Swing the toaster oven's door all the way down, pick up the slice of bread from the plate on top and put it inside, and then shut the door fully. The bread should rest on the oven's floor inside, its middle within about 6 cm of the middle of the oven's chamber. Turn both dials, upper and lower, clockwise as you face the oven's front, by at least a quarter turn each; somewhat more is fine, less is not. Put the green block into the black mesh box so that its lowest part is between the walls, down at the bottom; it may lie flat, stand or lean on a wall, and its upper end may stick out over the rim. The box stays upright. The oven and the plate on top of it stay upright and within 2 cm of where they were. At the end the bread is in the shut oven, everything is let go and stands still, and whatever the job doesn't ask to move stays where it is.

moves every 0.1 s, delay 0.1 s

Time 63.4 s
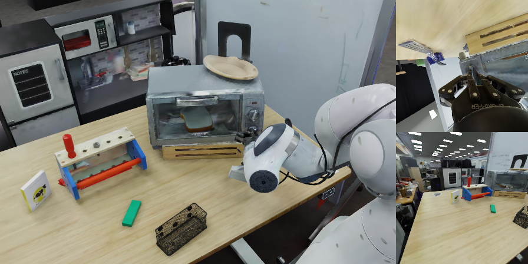C539 R545698496506532594404475515022e588600363

R504496494500500499515e520505494
R509494491500501499506e527507489
R511492487
R499490487497502498500
R486488488494502498500
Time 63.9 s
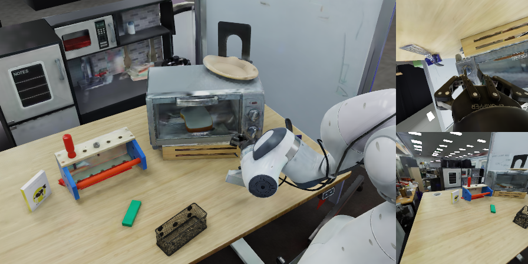C539 R542698491504534594404474513038e593601361

R472487491492502497500e506502497
R478490496494501498500e501500501
R476491496494500497500
R477490495493500497500
R471488492492501497500
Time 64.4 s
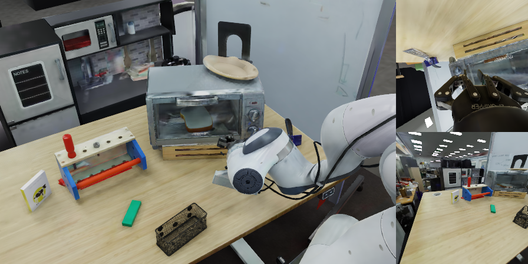C539 R531695484504542591404477515038e596602358

R479489497494500497500
R478489494494500497500
R478490491493501497500
R473488486492501497500
R481488493495501497500
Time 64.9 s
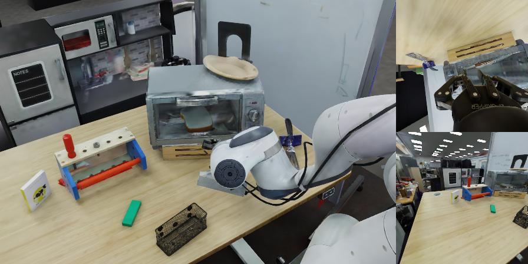C539 R518693476503551586403479516038e596602357

R480488492495501497500
R479489491494501497500
R474488487493501497500
R480489493495501497500
R478491492495501497500
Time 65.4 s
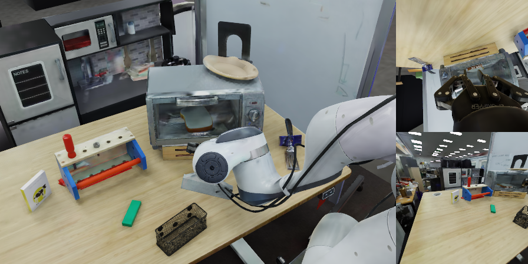C539 R507691467502559581403482516038e596602358

R477493491494502497500
R471493487492502496500
R477494494494502496500
R475497494494502496500
R473501494494502496500
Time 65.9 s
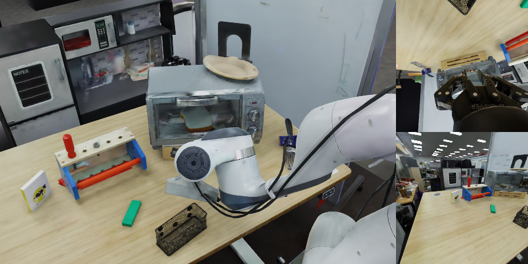C539 R498689457501565576403484516038e595602360

R467504490492502496500
R474502496494502496500
R472504496494502496500
R470507495494502495500
R466509490493502495500
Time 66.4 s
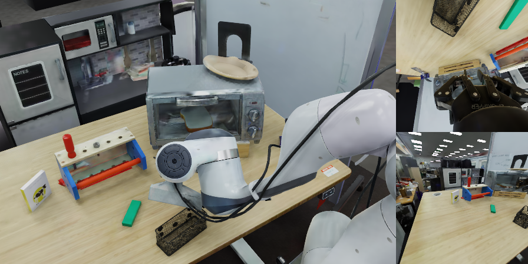C539 R488692449501572569402486516038e589600363

R472506496495502496500
R471509496494502496507
R470511496494502496507e456495507
R465513492492502495500e452495507
R471510498495502496500
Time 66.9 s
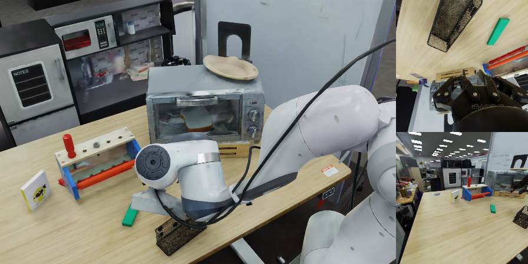C539 R477696439501579562402490515045e581599365

R470513498495503496500
R469516498494503496500
R465519493492502496500
R471514498494502496500
R468516498494502496506
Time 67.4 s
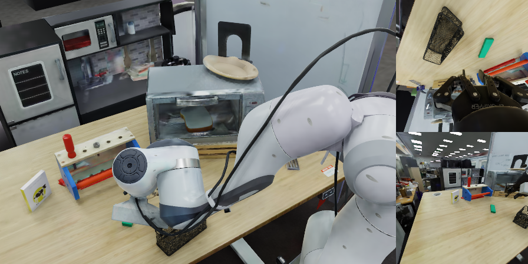C539 R467701431502584555401493515045e571598367

R467518496494502496506
R464520494493502496500
R469517498495502496500
R471516501496502497500
R475514503496502497500
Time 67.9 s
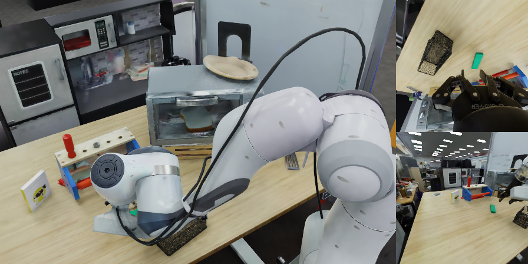C539 R458707424504588548401496515051e561599368

R477512504496502497500
R479511506497502497500
R481509508498502498500
R483508509498502498500
R485508509498502498500
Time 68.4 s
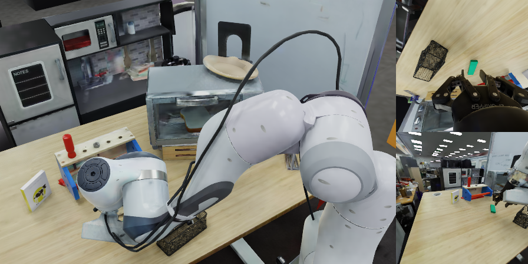C539 R453710420504590544401498515051e555600369

R485507510498502498500
R486507510499502498500
R486507510499502498500
R488506512
R490505513
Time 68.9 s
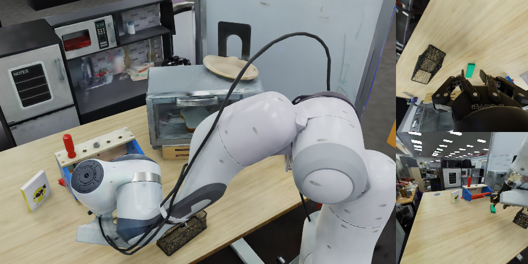C539 R450712418505591542401498514051e553600369

R492504515
R493503515
R494503515
R494502515
R495503515
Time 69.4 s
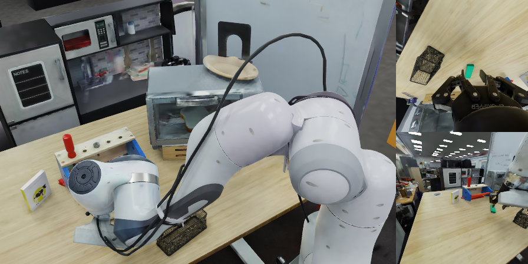C539 R449712418505591542401498515051e551601369

R497502513
R499501509
R500500504
hold
R502498498
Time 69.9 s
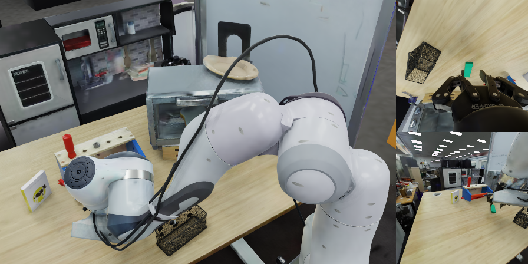C539 R447713422507590542401500517051e548602370

R502498497
R502499497
R502499497
R502499497
R502499497
R502499498
R502499498
R502499498
R503500499
R503500499
R502501499
hold
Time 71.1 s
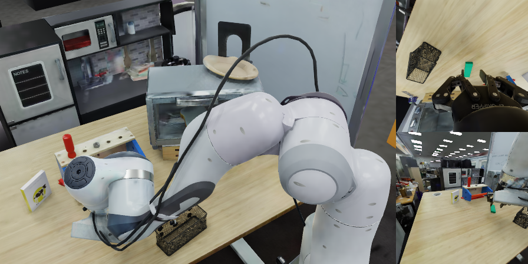C539 R448713421507590542401500516051e548602370

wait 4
R500509505500501500500
R501518511500502500500
R502526516500504500500
R500533521500505501500
R498535522500504502500
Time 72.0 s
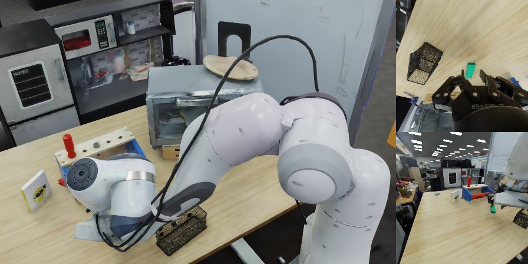C539 R450717423509591541402502518051e547602371

R496536521501503502500
R496530518501502502500
R495523515
R495515512502501502500
R495510511503501502500
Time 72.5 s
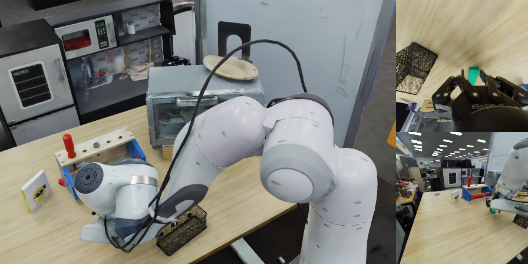C539 R451726427509591539402502520051e542604373

R495506510503501502500
R495505509503501502500
R495505508502501502460
R495505508502501502460
R496505507502501501460
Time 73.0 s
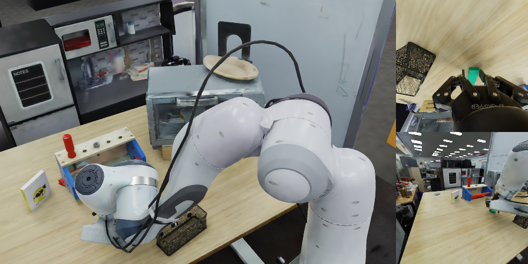C539 R450726428509591540402500520038e542604373

R497504506501501500462
R497503503501500500470
R498503503500500500470
R498503502500500500470
R498503502
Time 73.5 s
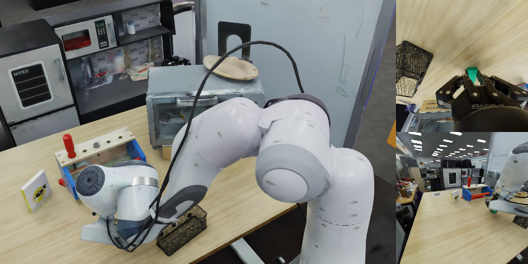C539 R450727429508591541402499520029e541604373

R498503501
R499503501
R499503500
R500497500
R500491499
R500474499
R500458499
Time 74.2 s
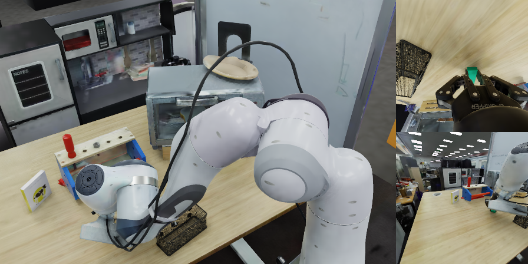C539 R449726430508591542402499521029e541604373

R501459498
R504466495
R507476492
R508484490498498498490
R507487490498498497490
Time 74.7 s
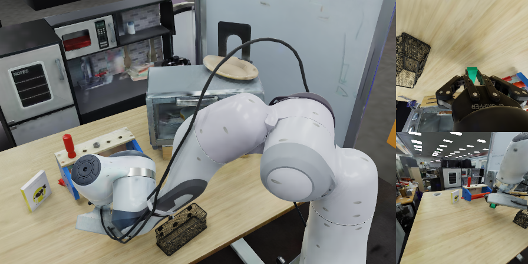C539 R448719432507590543402497522029e543603373

R507488490498498497490
R506488490498499498490
R504490493
R503494496
R502499498
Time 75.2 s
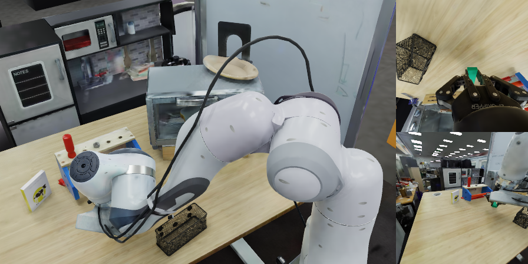C539 R449716429509590542402500521029e545603372

R502503500
R501504500
R501504500
R500503500
R499502501
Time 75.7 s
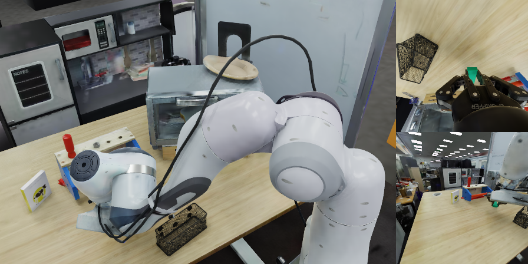C539 R450716429509591542402500521029e546602372

R499502501
R498501501
R498501501
R498501501
R502479499496498500490
R507457497492495499490
R514442496486491497490
R521434496483489495490
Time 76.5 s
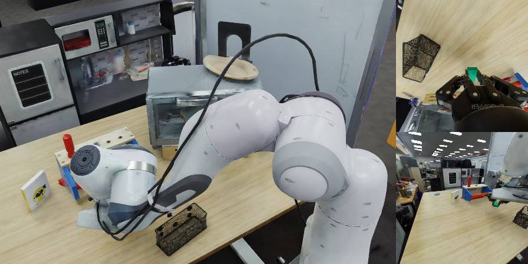C539 R450710428509593536402503517029e549601371

R526447495480487494490
R527464494479486494490
R527480493478485493490
R526488493478485493490
R525491493479485493490
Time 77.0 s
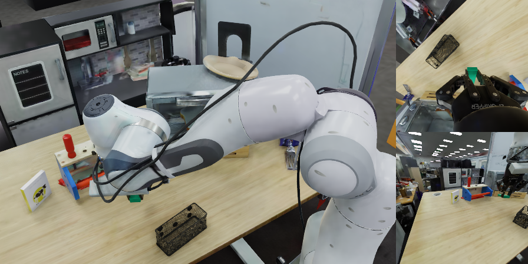C539 R460697424511599511401511499029e559599371

R524490494479486493490
R524488494478486493490
R524488494478486493490
R523488496478486493490
R522490496478486493490
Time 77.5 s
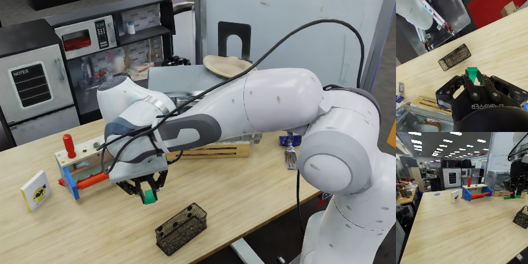C539 R470694420519597486404515478029e559600373

R521491497478486493490
R520491497478486492490
R520491498478486492490
R520491498478486492490
R520491499478486492490
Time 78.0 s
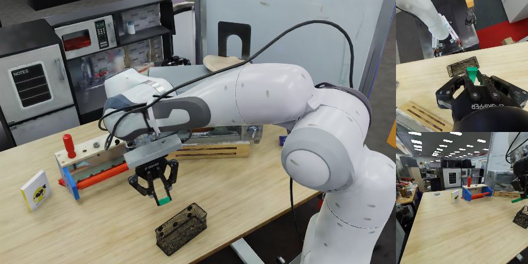C539 R480692416530588464411513457029e554601376

R521490499478486492490
R513492502485490494490
R511492503486492495490
R511492502487492495490
R512491501486492495490
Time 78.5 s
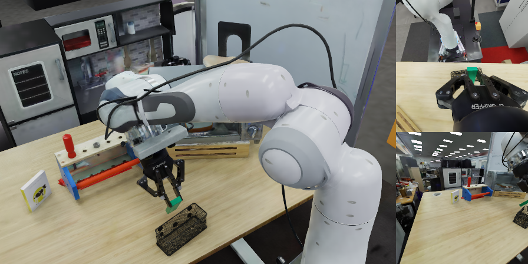C539 R487691414542577451419507442029e547603379

R508492504490495496490
R506493504492496496490
R506493505492496496490
R507492504492495496490
R508492504491495496490
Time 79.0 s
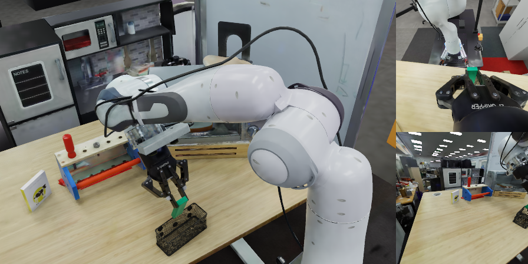C539 R490690413548569446423503436029e543605381

R508493504491495496490
R506493505493497496490
R502494506496498497490
R500495506
R499494506
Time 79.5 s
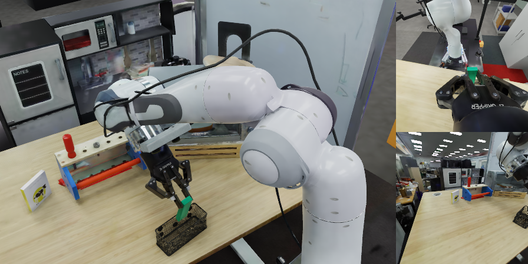C539 R493689412552564443426499432029e541606382

R499494506
R499494506
R499496506
R499498504
R500500503
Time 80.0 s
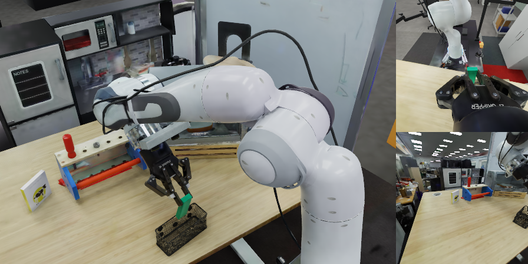C539 R492688413552563442426499432029e540606382

hold
hold
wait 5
R501513500
R501527500
R501538500
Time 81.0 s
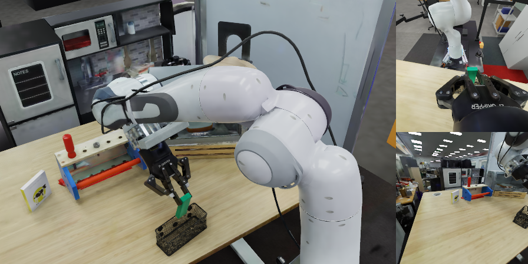C539 R492689414553563442426500432029e538607383

R502544499
R502541499
R502535498
R502528498
R502523498
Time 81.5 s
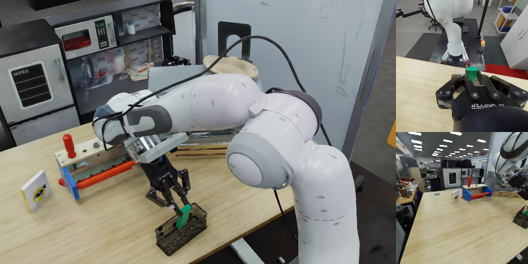C539 R492701414554562443427500432029e535609384

R502518498
R501516498
R501515498
R501516498
R501514498
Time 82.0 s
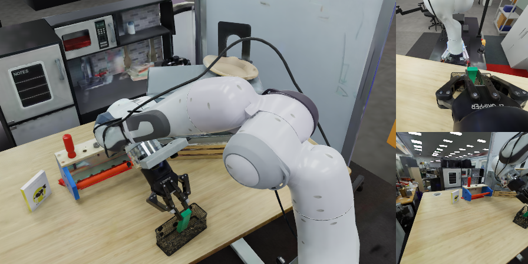C539 R492705414554562443427501432029e534610385

R501514497
R501514497
R501513497
R501511497
R501509497
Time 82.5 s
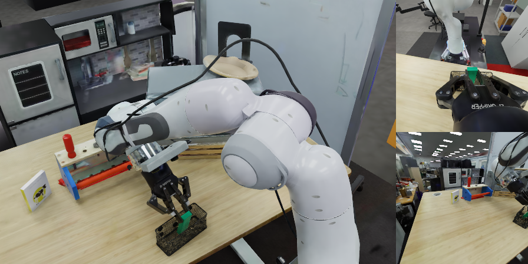C539 R492707414554562443427501432029e533610385

R501508497
R500507497
R501506497
R500503497
R500500497
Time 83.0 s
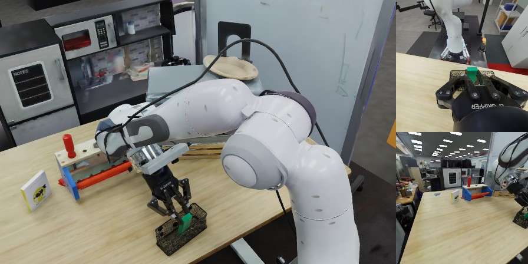C539 R493709414554562443427501432029e533610385

R500499498
R500499498
R500500498
hold
hold
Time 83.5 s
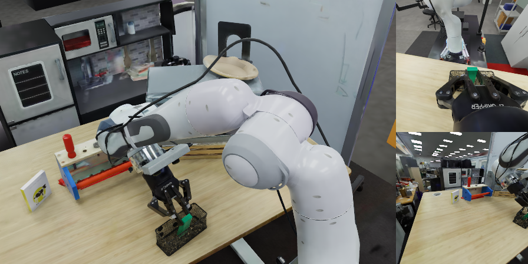C539 R493709414553563443427500432029e534610385

hold
hold
hold
R500500500500500500519
R500500500500500500519
R500499500500500500519
